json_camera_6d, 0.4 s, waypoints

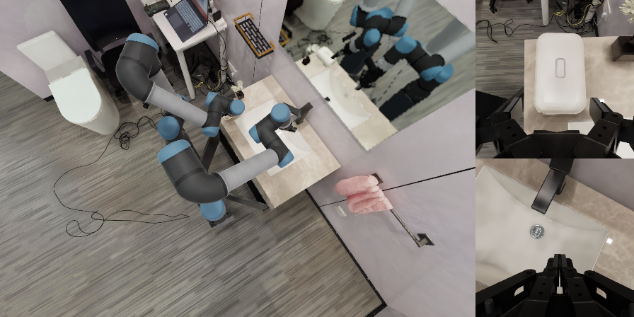R 258 -161 1169, 29 10 95, 82 49 -30, 1. L -57 -293 1367, -20 -14 97, 88 -45 12, 78. Camera 1848, 0 -30 -96
{"right": {"position": [0.258, -0.161, 1.169], "rotation": [0.494, -0.867, -0.063, 0.819, 0.489, -0.301], "gripper": 0.001}, "left": {"position": [-0.057, -0.293, 1.367], "rotation": [-0.419, -0.883, -0.213, 0.885, -0.450, 0.122], "gripper": 0.078}}

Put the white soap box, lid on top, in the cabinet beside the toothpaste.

{"right": {"position": [0.320, 0.115, 1.040], "rotation": [0.958, -0.245, -0.147, 0.193, 0.935, -0.298], "gripper": 0.015}, "left": {"position": [-0.038, -0.247, 1.426], "rotation": [-0.292, -0.771, -0.566, 0.890, -0.436, 0.135], "gripper": 0.085}}
